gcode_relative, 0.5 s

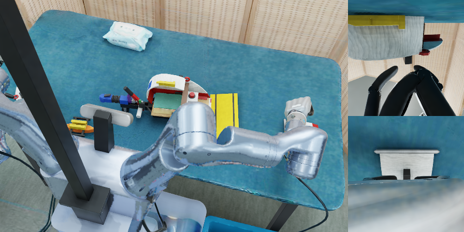R 442 -511 65, 2 -16 -99, 99 13 0, 26, tips -7 98 113, -25 118 140, -25 80 84, -39 82 69, -57 80 62. L 262 478 80, 94 -35 -2, 35 94 -1, 27, tips 26 93 114, 56 115 139, 46 80 85, 53 84 62, 67 80 48. Camera -353 -277 1058, 57 15 -80, 27 -96 1

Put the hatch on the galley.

T1 G91 G1 X-0.6 Y-9.1 Z-2.3 A-1.5 B-0.1 C0.0 S31.9
T2 G91 G1 X-1.6 Y3.8 Z-6.2 A-0.8 B-0.3 C0.6 S33.6
